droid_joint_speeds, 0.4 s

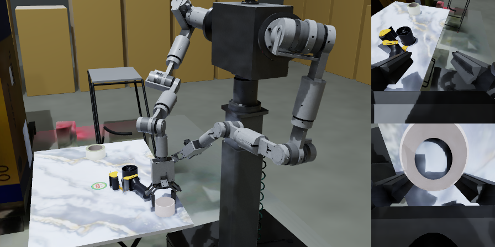R joints 143 -113 -116 -22 14 73 -33, 419 5 23, -1 0 -100, 99 -16 -1, 73. L joints 78 99 -24 -83 1 38 -12, 292 -117 151, 15 -75 -65, -98 -21 1, 74. Torso joints 133. Base. Camera 911 1366 908, -38 -86 -34, -92 40 0

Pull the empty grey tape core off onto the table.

[-0.01, 0.01, 0.00, -0.02, 0.00, 0.01, 0.00, 0.01, 0.00, 0.00, 0.00, 0.00, 0.00, 0.00, 0.00, 0.00, 0.000, 0.000, 0.000, 0.000]
